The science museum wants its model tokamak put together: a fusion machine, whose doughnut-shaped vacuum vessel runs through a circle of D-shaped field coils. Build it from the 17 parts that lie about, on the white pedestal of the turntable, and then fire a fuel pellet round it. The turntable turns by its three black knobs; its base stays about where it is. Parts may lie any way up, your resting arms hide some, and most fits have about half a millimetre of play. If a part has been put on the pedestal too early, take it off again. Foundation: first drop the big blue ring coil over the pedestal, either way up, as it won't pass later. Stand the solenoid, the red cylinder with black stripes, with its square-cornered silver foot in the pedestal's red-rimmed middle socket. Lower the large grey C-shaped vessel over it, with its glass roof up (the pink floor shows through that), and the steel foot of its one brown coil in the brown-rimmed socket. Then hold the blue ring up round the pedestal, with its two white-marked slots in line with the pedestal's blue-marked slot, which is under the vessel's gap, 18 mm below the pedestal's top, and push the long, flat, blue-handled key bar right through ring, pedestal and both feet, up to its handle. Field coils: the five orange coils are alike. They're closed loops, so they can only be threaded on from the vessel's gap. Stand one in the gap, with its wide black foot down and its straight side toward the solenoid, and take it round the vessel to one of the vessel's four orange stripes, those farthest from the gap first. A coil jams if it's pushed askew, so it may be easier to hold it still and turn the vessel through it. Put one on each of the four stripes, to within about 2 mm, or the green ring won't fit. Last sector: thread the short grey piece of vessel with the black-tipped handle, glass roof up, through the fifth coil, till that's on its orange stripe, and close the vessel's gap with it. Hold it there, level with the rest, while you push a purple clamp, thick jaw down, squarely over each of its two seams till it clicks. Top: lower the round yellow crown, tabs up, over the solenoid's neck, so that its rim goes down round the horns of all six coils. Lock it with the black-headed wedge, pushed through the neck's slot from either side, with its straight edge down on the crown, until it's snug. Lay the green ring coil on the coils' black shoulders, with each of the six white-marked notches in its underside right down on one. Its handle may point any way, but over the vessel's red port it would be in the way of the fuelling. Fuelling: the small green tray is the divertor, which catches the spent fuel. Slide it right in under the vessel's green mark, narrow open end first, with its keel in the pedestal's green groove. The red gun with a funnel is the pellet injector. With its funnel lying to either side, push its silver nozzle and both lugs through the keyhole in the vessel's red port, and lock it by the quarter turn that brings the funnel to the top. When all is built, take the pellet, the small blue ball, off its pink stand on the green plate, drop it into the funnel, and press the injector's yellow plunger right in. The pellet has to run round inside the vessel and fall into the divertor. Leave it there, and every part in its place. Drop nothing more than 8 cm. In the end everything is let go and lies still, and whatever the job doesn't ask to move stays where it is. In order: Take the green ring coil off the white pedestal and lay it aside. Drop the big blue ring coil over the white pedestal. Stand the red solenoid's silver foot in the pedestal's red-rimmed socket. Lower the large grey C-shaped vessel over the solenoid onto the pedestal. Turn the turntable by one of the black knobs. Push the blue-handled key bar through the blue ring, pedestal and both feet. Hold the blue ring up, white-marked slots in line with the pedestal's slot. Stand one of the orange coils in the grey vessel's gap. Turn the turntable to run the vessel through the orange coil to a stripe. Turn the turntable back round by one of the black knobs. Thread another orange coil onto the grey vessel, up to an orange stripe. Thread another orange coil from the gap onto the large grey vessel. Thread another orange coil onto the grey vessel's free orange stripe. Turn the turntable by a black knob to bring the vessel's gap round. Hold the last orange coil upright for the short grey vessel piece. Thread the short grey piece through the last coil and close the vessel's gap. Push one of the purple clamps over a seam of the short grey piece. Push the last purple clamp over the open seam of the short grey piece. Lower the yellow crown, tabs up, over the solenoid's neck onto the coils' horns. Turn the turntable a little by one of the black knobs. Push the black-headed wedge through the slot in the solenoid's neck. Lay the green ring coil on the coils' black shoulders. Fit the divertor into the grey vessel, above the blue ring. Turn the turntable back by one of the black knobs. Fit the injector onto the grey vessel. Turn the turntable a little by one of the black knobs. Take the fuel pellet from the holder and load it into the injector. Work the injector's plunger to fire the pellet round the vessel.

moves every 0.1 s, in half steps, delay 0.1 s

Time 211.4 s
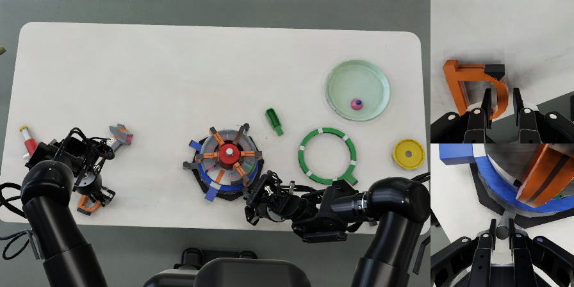C578 R518831283462589524447500416019e583725271 L418837282505595469590483461028e419721276

R435504471498494502500 L500500502500500498472
R459504480 L498502500500500500484
R463502488 L498502500500500502488
R462504492 L498502500500500500488e490502494
